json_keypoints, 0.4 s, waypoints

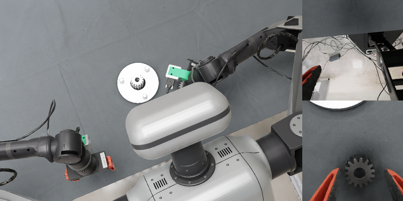R 282 -136 46, 17 20 -97, 76 -65 0, 55. L 129 229 166, -29 -4 -96, -11 -99 7, 97. Camera 67 83 1316, 16 -7 -98, -40 -92 0
{"right": {"points": [261.5, -159.7, 161.9, 253.4, -111.6, 46.0, 310.6, -160.5, 46.1]}, "left": {"points": [163.1, 233.7, 280.9, 122.1, 171.2, 170.2, 134.9, 287.6, 162.0]}}

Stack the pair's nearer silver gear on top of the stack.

{"right": {"points": [259.6, -158.3, 135.9, 250.5, -110.4, 19.9, 308.3, -159.8, 19.9]}, "left": {"points": [163.1, 233.6, 280.9, 122.1, 171.1, 170.2, 134.9, 287.5, 162.0]}}
